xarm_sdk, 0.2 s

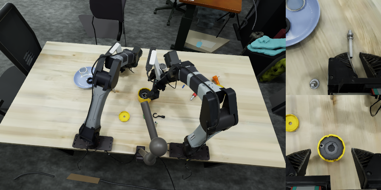R 296 -7 135, 7 65 -76, 100 -8 1, 92. L 514 231 17, 33 71 -63, 92 -40 3, 26. Camera -170 -8 846, 50 3 -87, 9 -100 2
right.set_servo_cartesian([295.7, -7.3, 134.9, 179.0, -40.8, 85.8])
right.set_gripper_position(842)
left.set_servo_cartesian([514.3, 230.8, 16.8, 176.9, -51.2, 69.0])
left.set_gripper_position(234)

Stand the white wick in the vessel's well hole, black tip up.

right.set_servo_cartesian([295.7, -7.3, 135.1, 178.9, -40.8, 85.9])
right.set_gripper_position(850)
left.set_servo_cartesian([507.2, 232.6, 9.5, 180.2, -50.8, 65.9])
left.set_gripper_position(222)
